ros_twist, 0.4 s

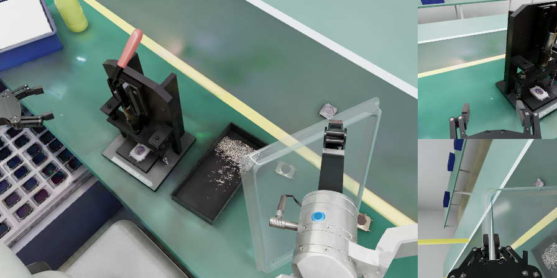R 503 -200 329, 89 33 -31, -17 -40 -90, 7. L 259 313 164, 92 -29 -25, -30 -95 1, 71. Camera 234 -197 697, 34 30 -89, 66 -75 0

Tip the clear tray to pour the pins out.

right_twist: {linear: {x: 0.002, y: 0.141, z: 0.093}, angular: {x: 0.77, y: -0.34, z: 0.22}}
right_gripper: {position: 0.000}
left_twist: {linear: {x: 0.000, y: 0.000, z: 0.000}, angular: {x: 0.00, y: 0.00, z: 0.00}}
left_gripper: {position: 0.071}
